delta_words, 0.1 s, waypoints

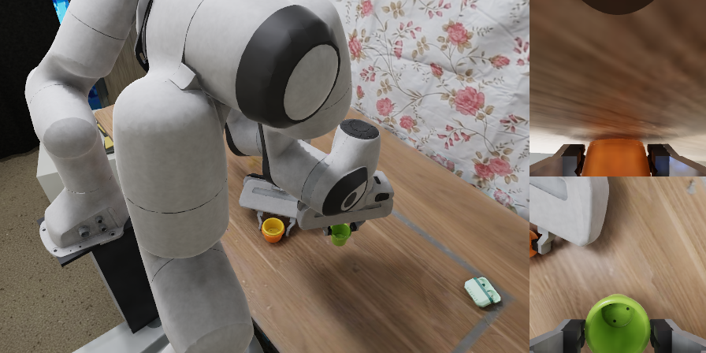R 168 737 578, 1 100 1, 98 -1 18, 47. L 22 822 643, -22 57 -79, 96 0 -27, 46. Camera 837, 0 70 71, 100 0 0

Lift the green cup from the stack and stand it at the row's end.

R right 66 down 12 near 13 ccw 13 tipleft 1 close 4 L right 1 tipaway 0 close 4
